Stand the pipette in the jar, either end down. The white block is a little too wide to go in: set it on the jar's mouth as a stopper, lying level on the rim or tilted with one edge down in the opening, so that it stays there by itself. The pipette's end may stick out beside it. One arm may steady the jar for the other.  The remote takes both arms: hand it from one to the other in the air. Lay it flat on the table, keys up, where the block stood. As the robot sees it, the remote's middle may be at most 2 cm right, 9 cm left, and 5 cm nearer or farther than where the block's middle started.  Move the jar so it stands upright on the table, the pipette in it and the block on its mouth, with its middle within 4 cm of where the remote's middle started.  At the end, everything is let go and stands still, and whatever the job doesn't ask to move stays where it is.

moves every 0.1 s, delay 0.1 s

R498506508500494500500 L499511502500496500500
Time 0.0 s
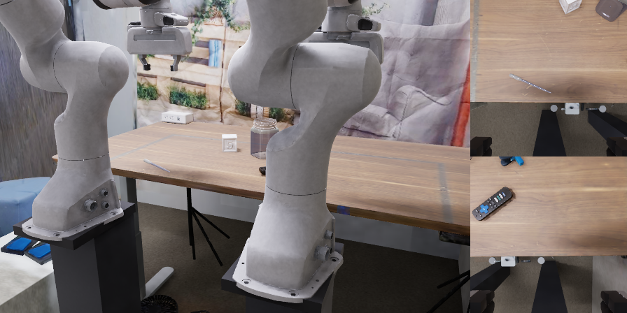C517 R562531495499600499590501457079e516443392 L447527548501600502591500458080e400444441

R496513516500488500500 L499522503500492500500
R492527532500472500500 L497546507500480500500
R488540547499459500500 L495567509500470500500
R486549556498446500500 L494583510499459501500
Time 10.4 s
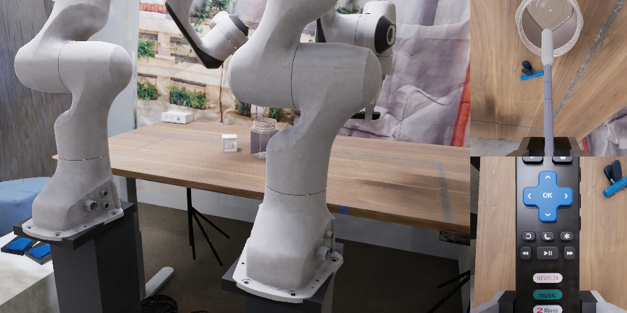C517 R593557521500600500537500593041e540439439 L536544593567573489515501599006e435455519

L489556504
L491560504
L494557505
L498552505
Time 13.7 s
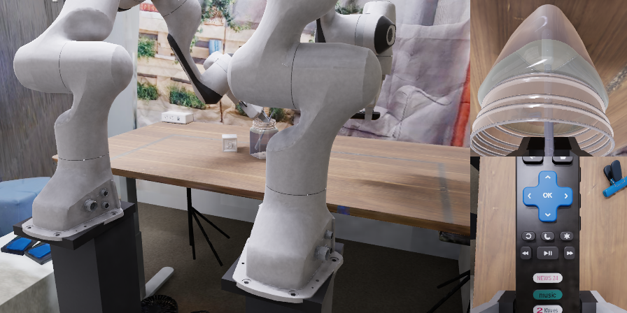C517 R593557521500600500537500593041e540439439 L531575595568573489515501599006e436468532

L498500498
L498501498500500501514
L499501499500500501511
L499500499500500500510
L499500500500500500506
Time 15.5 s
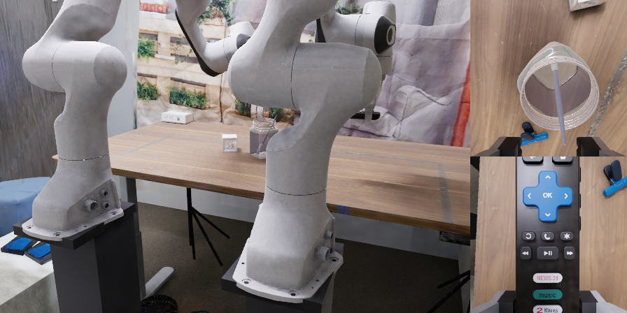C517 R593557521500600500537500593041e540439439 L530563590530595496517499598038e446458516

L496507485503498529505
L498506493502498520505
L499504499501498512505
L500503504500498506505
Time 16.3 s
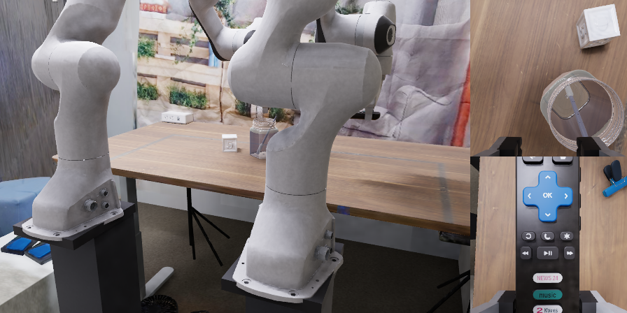C517 R593557521500600500537500593041e540439439 L528564584502600500516499599038e452457510

L505504502499500502505
L504504502499500501505
L502503501500500500505
L500501501500500500505
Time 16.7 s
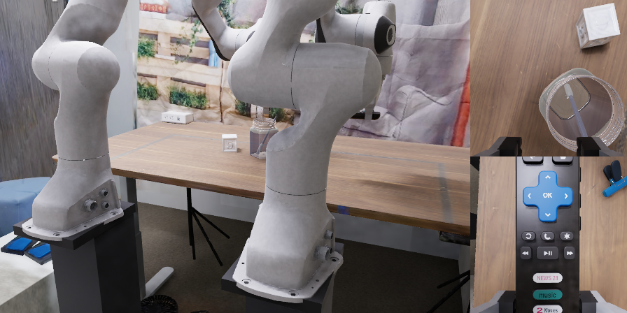C517 R593557521500600500537500593041e540439439 L529565585499600500516501599038e453458511

L499499500500500500505
L499498500500500500505
L499498499500500500505
L499499499500500500505
L499499499500500500505
L499499499500500500505
L499499499500500500505
L499499499500500500505
L499499499500500500505
L499499499500500500505
L499499499500500500505
L499499499500500500505
L499499499500500500505
L499499499500500500505
L495509498500500500505
L492519498500500500505
L490531498500500500505
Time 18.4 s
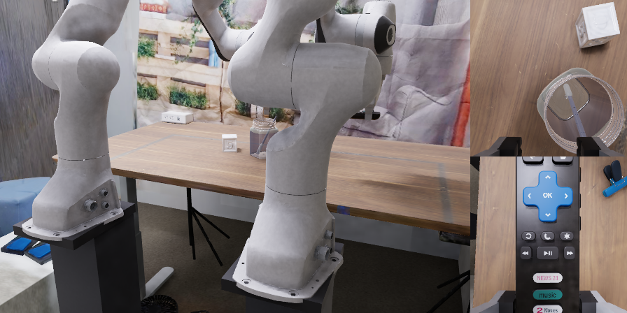C517 R593557521500600500537500593041e540439439 L529566585499600499516501599038e454459512

L491540500501500499505
L496539502501500498505
L499534504501500497505
L502523505502500497505
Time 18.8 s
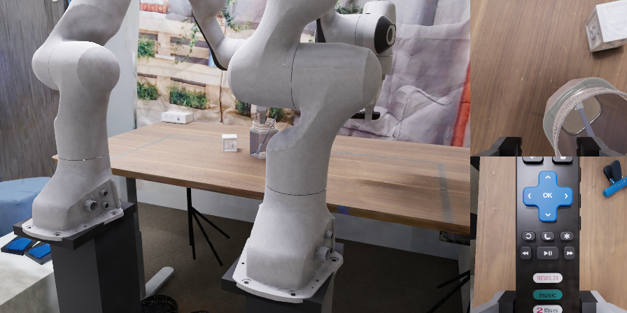C517 R593557521500600500537500593041e540439439 L525574583497600498515502599038e455460513

L503514505502500497505
L503508505502500497505
L503505505502500497505
L503505505502500497505
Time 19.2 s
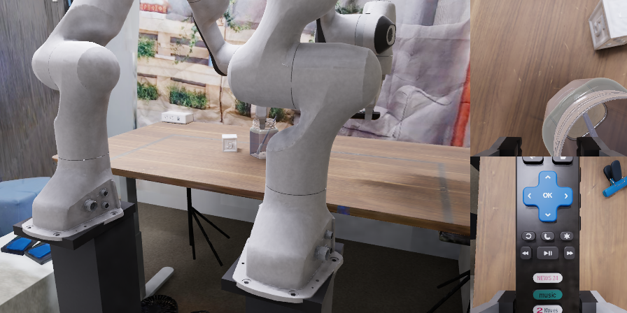C517 R593557521500600500537500593041e540439439 L525577583497600498515502599038e456462514

L502505505502500497505
L501506504501500498505
L500506502500500499505
L501504501500501499505
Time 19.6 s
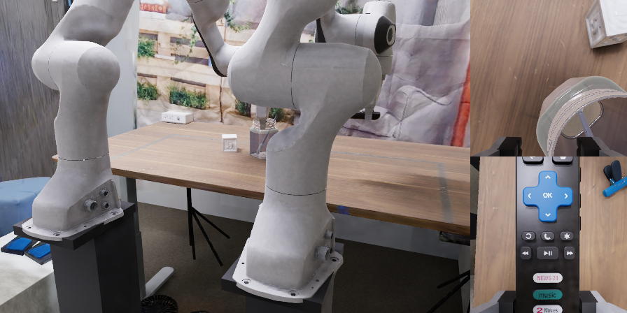C517 R593557521500600500537500593041e540439439 L526578585499600500515500599038e456462514

L502502500500501499505
L502500499500501500505
L501499499499501500505
L500498500500501500505
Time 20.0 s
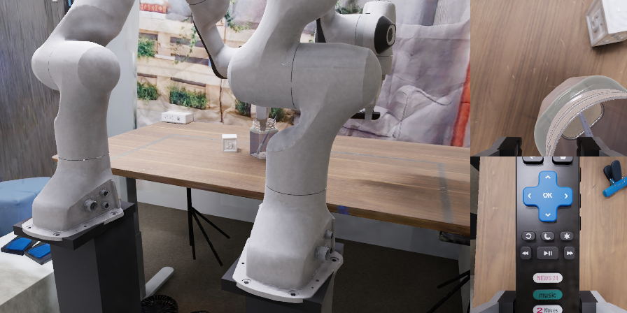C517 R593557521500600500537500593041e540439439 L526579585500600500515500599038e456463515

L500498500500501500505
L499498500500501500505
L499498500500500500505
L500498500500500500505
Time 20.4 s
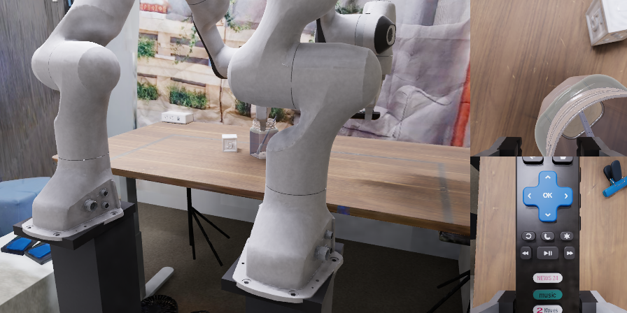C517 R593557521500600500537500593041e540439439 L526579585500600500515500599038e456463515

L500499500500500500505
L500499500500500500505
L500498500500500500505
L500499500500500500505
L500499500500500500462
L500499500500500500462
L500499500500500500474
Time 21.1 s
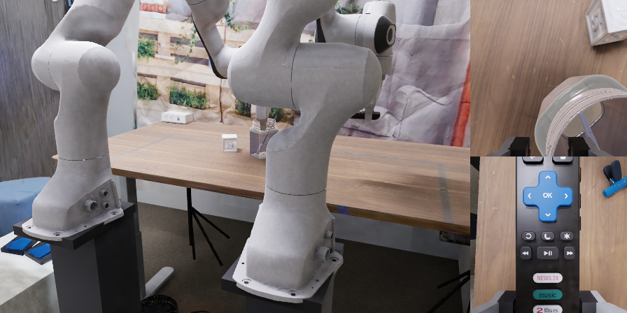C517 R593557521500600500537500593041e540439439 L526579585500600500515500599016e456463515

L500499500500500500495
L500499500500500500495
L500499500500500500495
L500494498
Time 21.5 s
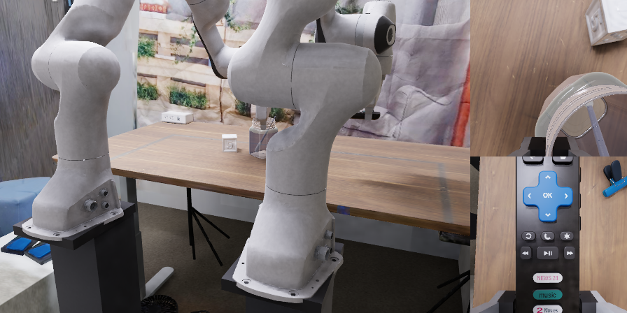C517 R593557521500600500537500593041e540439439 L526579585500600500515500599005e456463515

L500489497
L502477487
L503467476
L505468453
L507472433
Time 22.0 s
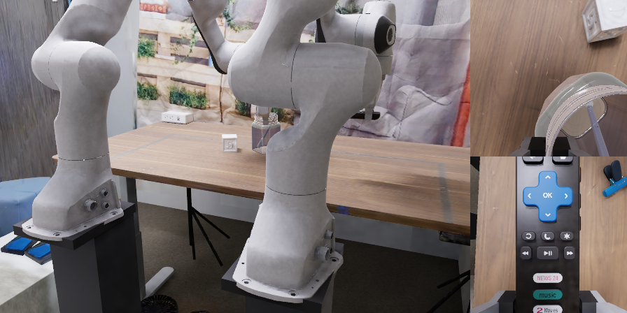C517 R593557521500600500537500593041e540439439 L528573583502600501517499599005e454460512

L508482416499498503495
L507491408499498503495
L506501410499498503495
L504508416500497502495
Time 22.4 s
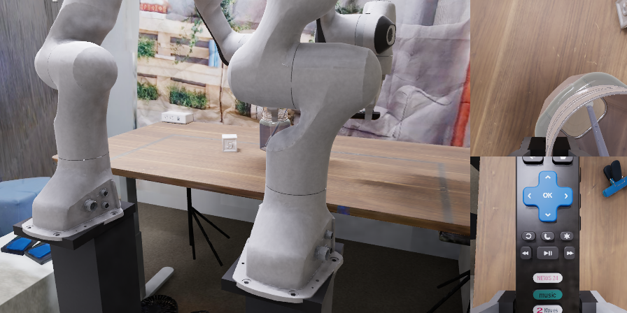C517 R593557521500600500537500593041e540439439 L534568560501600499518501598005e452453503

L502518435501497500495
L500526451502497500495
L497527471502497500495
L496524485501496500495
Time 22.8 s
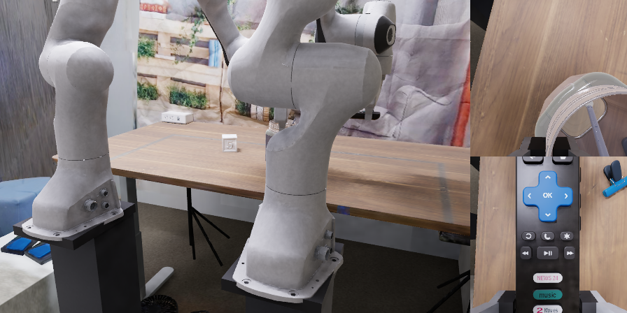C517 R593557521500600500537500593041e540439439 L536572540499600499518502598005e453451497

L498520493501496500495
L500518497501497500495
L501514498501497500495
L502511498
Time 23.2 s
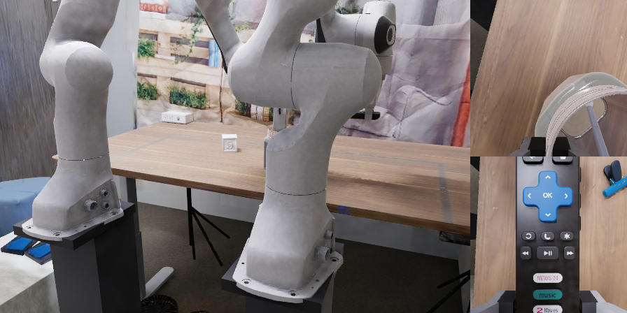C517 R593557521500600500537500593041e540439439 L535577537499600499518501598005e454451497

L502508499
L502507499
L502506499
L502506499
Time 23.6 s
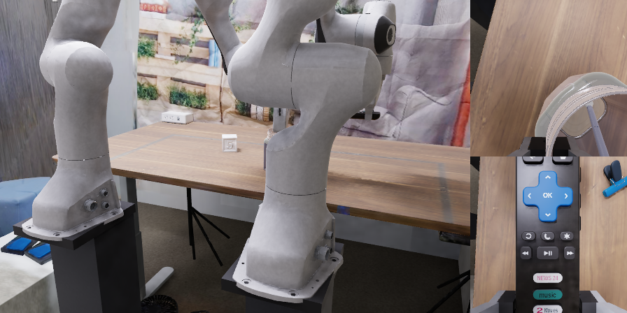C517 R593557521500600500537500593041e540439439 L535577537499600499517501598005e454452497

L502506499
L501505500
L500503501
hold
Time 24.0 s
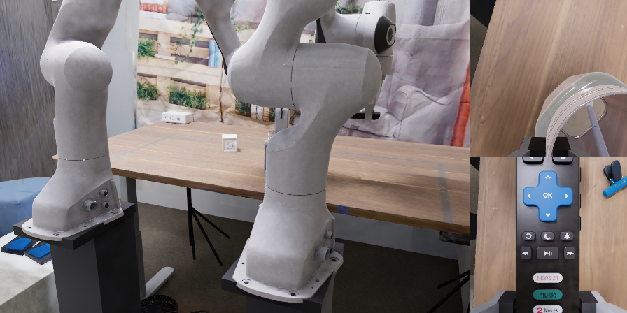C517 R593557521500600500537500593041e540439439 L536579536499600499515501599005e455452497

hold
hold
hold
L500499501500500500531
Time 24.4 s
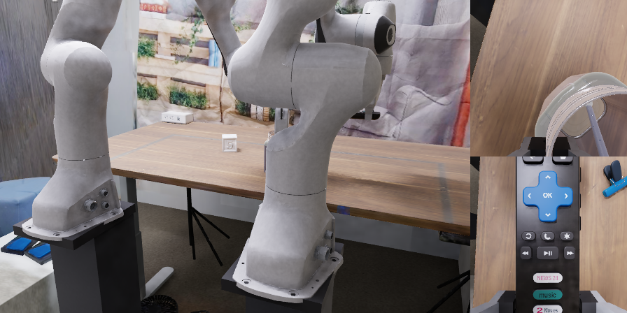C517 R593557521500600500537500593041e540439439 L536579536499600500515501599005e456452497

L500499500500500500531
L500499500500501500527
L500499499500501500507
L501499499500501500505
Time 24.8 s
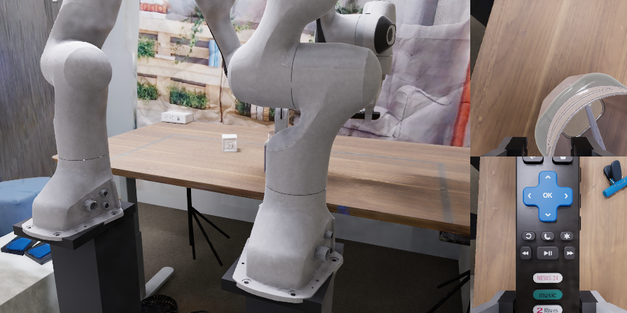C517 R593557521500600500537500593041e540439439 L535579537499600500515500599030e455452497

L501499499500500500505
L500499500500500500505
L500493500500500500505
L500487500500500500505
L499477501500500500505
L498468501500500500505
L491460509499500501505
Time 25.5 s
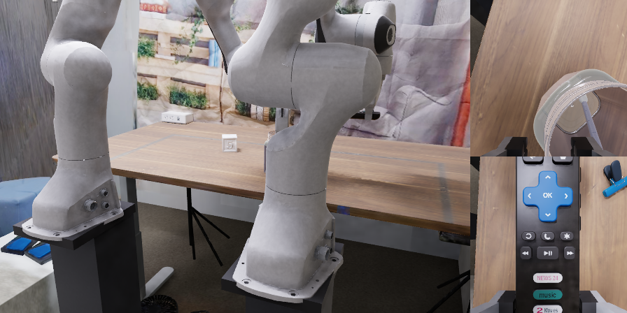C517 R593557521500600500537500593041e540439439 L537577537501600501515499599030e454452497

L485454518498500501505
L474463537498499502505
L466474552497499501505
L460488562497497501540
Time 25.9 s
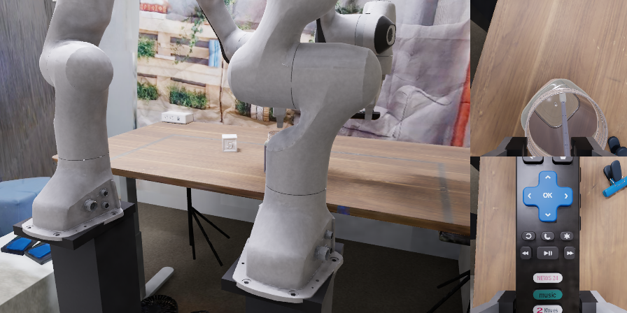C517 R593557521500600500537500593041e540439439 L534566544501600503515497599030e449448495

L459497566496496501540
L461505566496495501535
L465511566495495501515
L468518566495494500511
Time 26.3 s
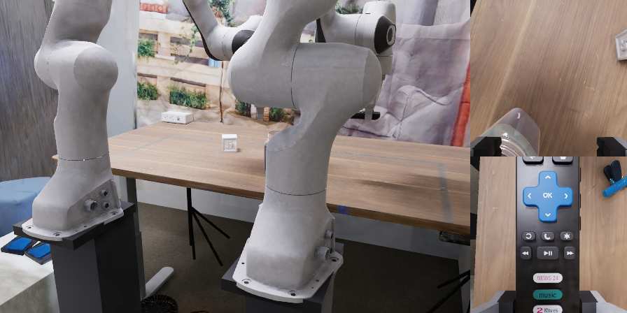C517 R593557521500600500537500593041e540439439 L520564566500600504509496599068e445448500

L470524566495494500508
L471526567495494500508
L472527568495494499508
L474527568495495499508
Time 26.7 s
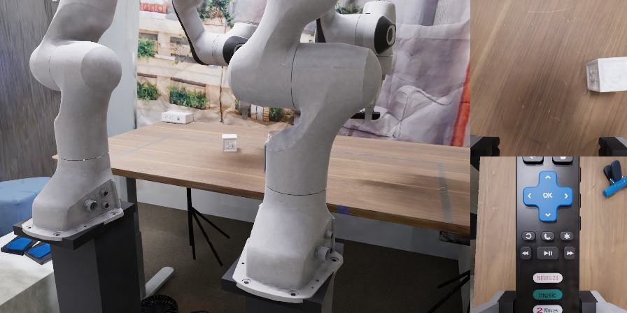C517 R593557521500600500537500593041e540439439 L509569587499600504502496600069e446453509

L474526568495495499508
L479528558495496499508e510535537
L484530549496498499508e510535533
L494529530496499499508
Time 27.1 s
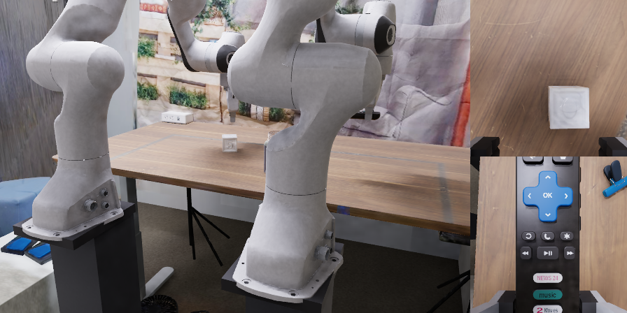C517 R593557521500600500537500593041e540439439 L499575606499600503496497600069e447461519

L501527516496500498508
L505518507496501498508
L506510503496501498508
L505504503497501497508
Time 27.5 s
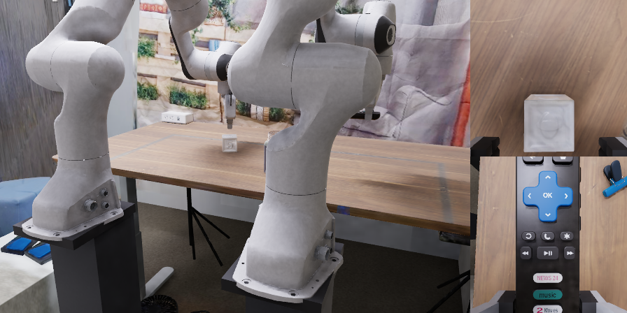C517 R593557521500600500537500593041e540439439 L497582612497600502496498600069e449466524

L504502501497500497508
L503502500497500497508
L503502500497500498508
L502502500497500498508
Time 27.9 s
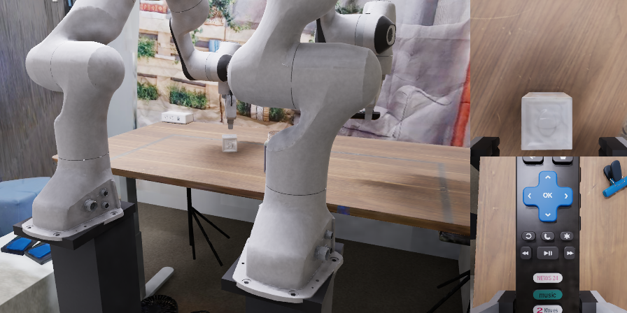C517 R593557521500600500537500593041e540439439 L497583612499600502496498600069e449467525

L501502500497500499508
L500501500498500499508
L500501500499500500508
L500500500500500500508
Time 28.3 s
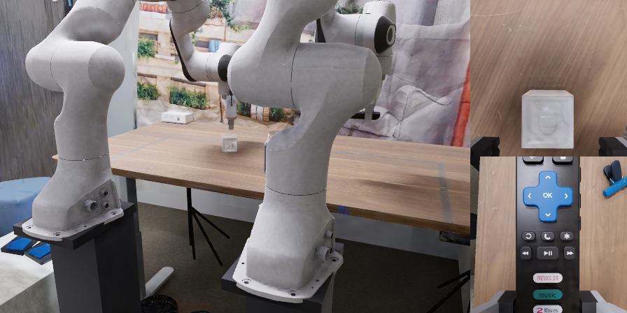C517 R593557521500600500537500593041e540439439 L498583612500600500496500600069e449468526

L500500499500500500508
L500499499500500500508
L500499499500500500508
L499499500500500500508
L499499500500500500508
L499510499500500500508
L500521499500500500508
L500534499500501500508
L501543500501501500508
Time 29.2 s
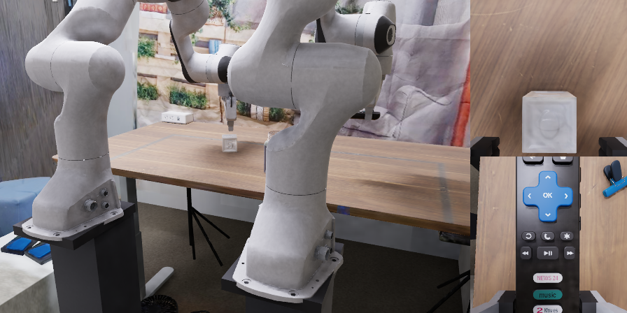C517 R593557521500600500537500593041e540439439 L498586611500600498496502600069e450469526

L502541503502501499508
L503534505502500499508
L503521506503500499508
L504510507503500498508
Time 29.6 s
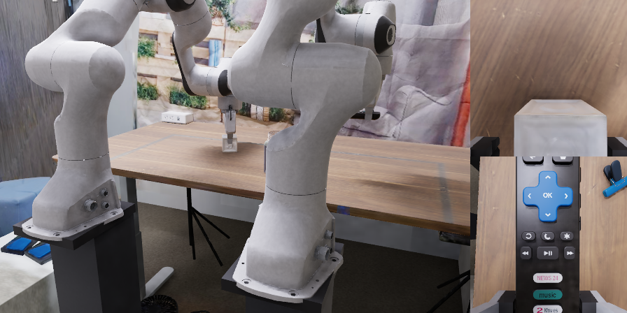C517 R593557521500600500537500593041e540439439 L497597610498600497496503600069e451474530

L504503506503500498508
L503500505503500498508
L503500504503500498508
L502501503503500499508
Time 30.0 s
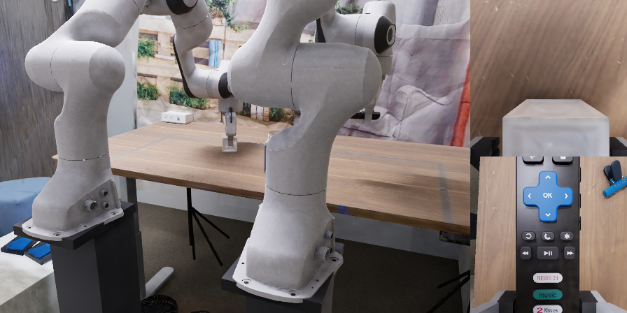C517 R593557521500600500537500593041e540439439 L497598611499600497496503600069e452476530

L502502502502500499508
L501502501501500499508
L500502500501500500508
L500501499501500500508
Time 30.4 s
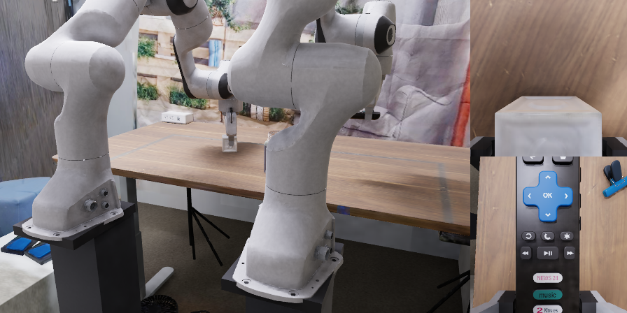C517 R593557521500600500537500593041e540439439 L498598612500600499496501600069e452476531

L500500499500500500508
L499500499500500500508
L499499498500500500508
L499499498500500500508
L499499498500500500508
L499499499500500500508
L500499499500500500508
L500499499500500500508
L500499499500500500508
L500499499500500500508
L500498499500500500508
L500498499500500500508
L500498499500500500508
L500498499500500500508
L500498499500500500508
L499498499500500500460
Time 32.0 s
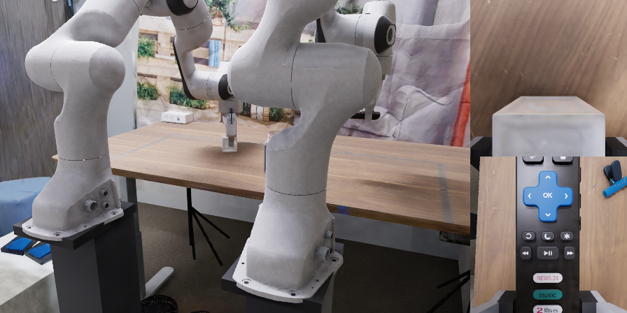C517 R593557521500600500537500593041e540439439 L498599612500600500496500600069e452476531

L499499500500500500460
L499499500500500500460
L499500500500500500460
L499500500500500500460
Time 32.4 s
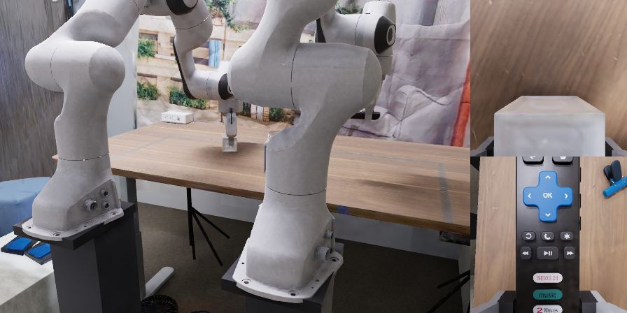C517 R593557521500600500537500593041e540439439 L498599612500600500496500600052e452476530

L500500500500500500460
L500489501
L500479501
L504458493500501498490
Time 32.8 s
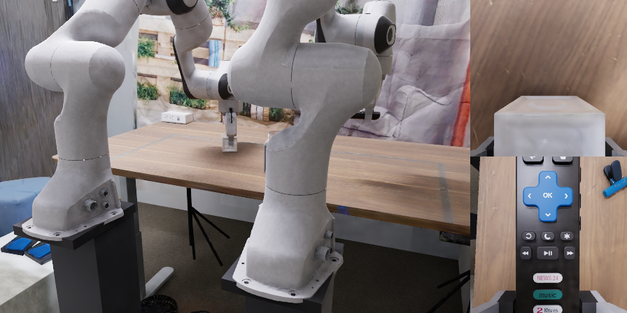C517 R593557521500600500537500593041e540439439 L498598612500600500496500600052e452475530

L507442484499501495490
L516433466498502488490
L523431450498503483490
L527437437498504478490
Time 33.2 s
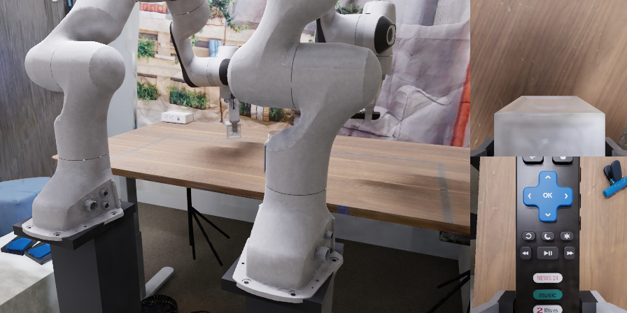C517 R593557521500600500537500593041e540439439 L503583609509600501497499600052e448466524

L528443431499504475490
L528451428499505473490
L527456427500505472490
L529463427500505473490
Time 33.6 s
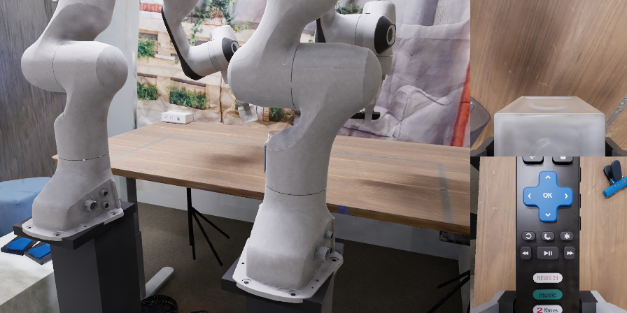C517 R593557521500600500537500593041e540439439 L515565589537593498501502600052e440453513

L531468426500504474490
L534478426500504476490
L537485427501504478490
L535494436501503485490
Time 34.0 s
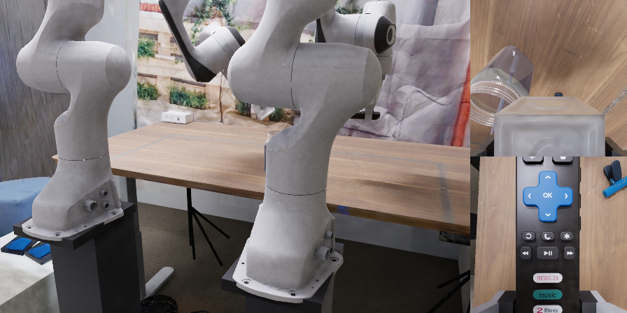C517 R593557521500600500537500593041e540439439 L526557565562578495505502600052e435446503

L533500445501502491490
L526501463500502495490
L522500476500501496490
L517498490
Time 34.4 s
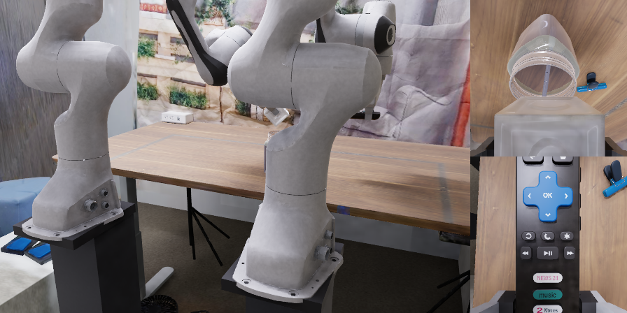C517 R593557521500600500537500593041e540439439 L534557547569572494508501600052e436445499

L513497498
L512497502
L511497502
L511497502
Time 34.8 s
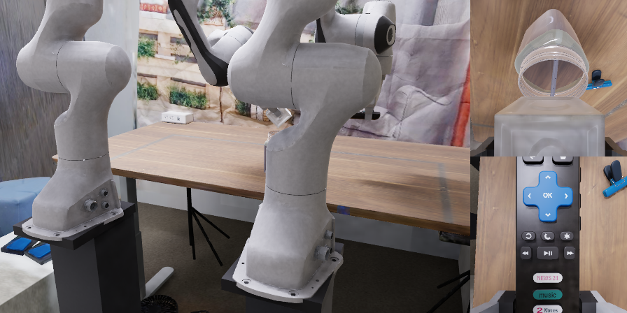C517 R593557521500600500537500593041e540439439 L535558545569572495508500600052e437445499

L511497502
L511497502
L510498503
L508499503
L505500502
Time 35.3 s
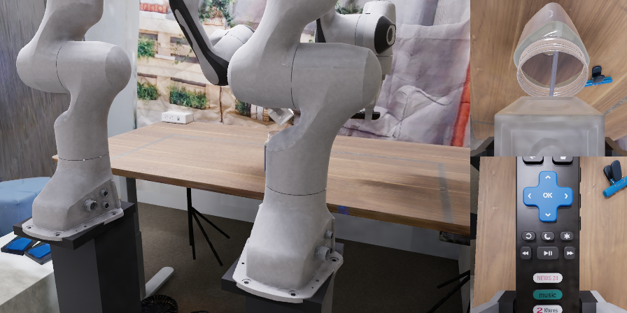C517 R593557521500600500537500593041e540439439 L537557545570571495508500600052e437445499

L502501501
hold
hold
hold
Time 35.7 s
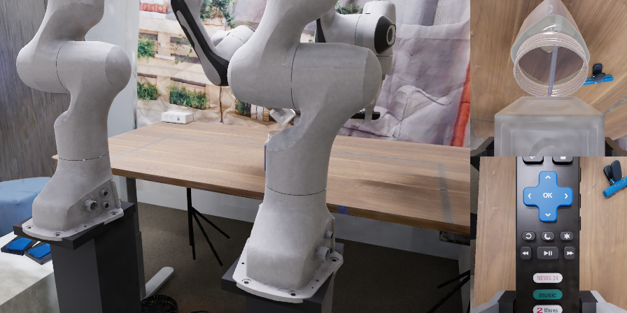C517 R593557521500600500537500593041e540439439 L538557546571570494508501600052e438446501

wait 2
L498507500
L497515501
L497523501
L498529503
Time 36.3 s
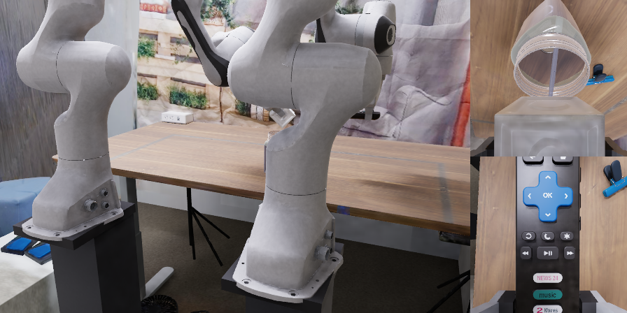C517 R593557521500600500537500593041e540439439 L537559545571570494508500600052e438446502

L500527504
L502522505
L503517504
L504513504
